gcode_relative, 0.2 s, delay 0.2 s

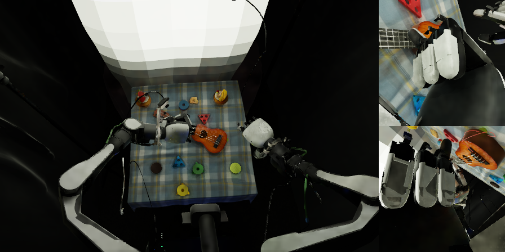R 403 -220 67, 2 42 -91, -87 -44 -22, 93, tips 37 135 71, 40 13 87, 26 79 3, 39 82 -12, 57 74 -22. L 502 49 64, 54 -15 -83, -31 -95 -3, 54, tips 21 -112 83, 23 -37 89, 19 -76 14, 35 -76 4, 52 -75 -7. Camera 71 33 1095, 37 -2 -93, -6 -100 -1

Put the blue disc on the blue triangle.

T2 G91 G1 X25.9 Y-2.8 Z-4.4 A0.1 B0.1 C2.2 S60.4
